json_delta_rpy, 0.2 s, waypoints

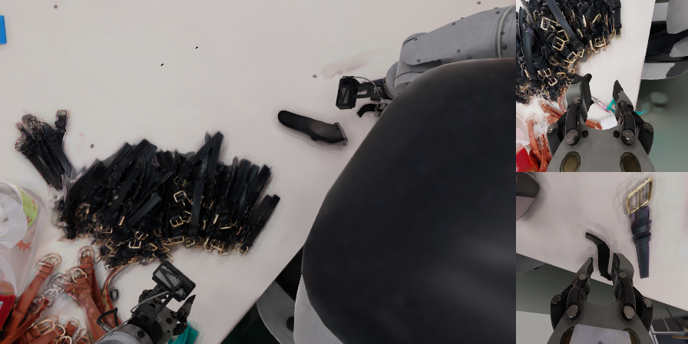R 149 -368 17, -1 0 -100, 46 -89 -1, 33. L 252 239 142, 0 -51 -86, -100 0 0, 35. Camera 206 51 931, 9 -12 -99, -79 -61 0

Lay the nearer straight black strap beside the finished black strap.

{"right": {"position": {"x": 6.7, "y": 3.2, "z": 29.5}, "rotation": {"roll": -0.1, "pitch": -0.5, "yaw": -0.1}, "grip": 0.28}, "left": {"position": {"x": -0.3, "y": -0.7, "z": 0.3}, "rotation": {"roll": 0.0, "pitch": 0.1, "yaw": -0.1}, "grip": 0.30}}
